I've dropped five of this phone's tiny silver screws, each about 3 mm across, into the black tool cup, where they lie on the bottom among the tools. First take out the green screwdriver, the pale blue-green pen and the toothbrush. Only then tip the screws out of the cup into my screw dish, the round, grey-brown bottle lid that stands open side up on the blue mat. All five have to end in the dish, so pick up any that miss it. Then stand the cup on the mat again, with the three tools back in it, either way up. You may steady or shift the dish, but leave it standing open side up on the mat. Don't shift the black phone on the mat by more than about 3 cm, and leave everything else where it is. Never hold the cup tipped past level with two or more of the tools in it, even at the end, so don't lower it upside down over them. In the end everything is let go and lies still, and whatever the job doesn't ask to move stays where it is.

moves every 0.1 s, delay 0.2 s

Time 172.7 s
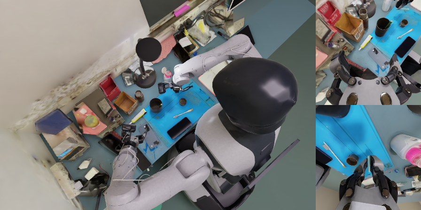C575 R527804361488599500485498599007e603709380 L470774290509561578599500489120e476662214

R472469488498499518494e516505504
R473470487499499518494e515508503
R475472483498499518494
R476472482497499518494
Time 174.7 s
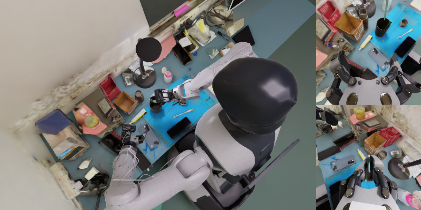C575 R490769332411544490485492599007e612726379 L470774290509561578599500489120e476662214

R497503495499500503494
R498503497
R499501499
hold
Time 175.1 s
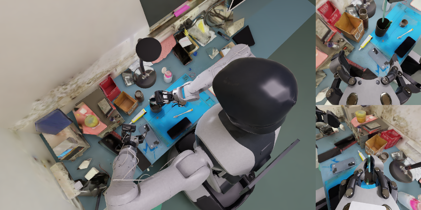C575 R489770330409540490485492599007e611728378 L470774290509561578599500489120e476662214

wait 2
R499506501
R499512501
R500526499
R500533498
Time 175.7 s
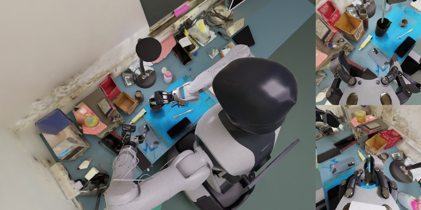C575 R488772330409539490486492599007e611729378 L470774290509561578599500489120e476662214

R501529498
R501524499
R500520499
R501520499e502514493
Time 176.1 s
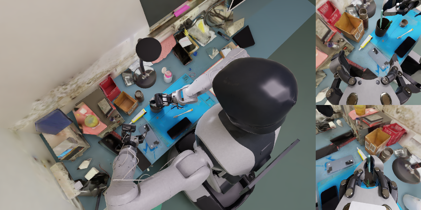C575 R488782330409539490486492599007e610734375 L470774290509561578599500489120e476662214

R500516498e502512494
R500513499
R500508499
R500508499
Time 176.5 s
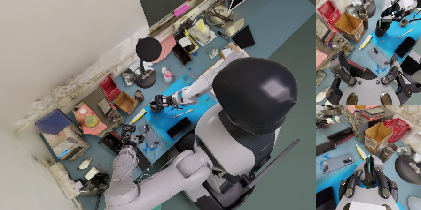C575 R488789330409539490486492599007e611738373 L470774290509561578599500489120e476662214

R500507499
R501507499
R501507498
R500507498
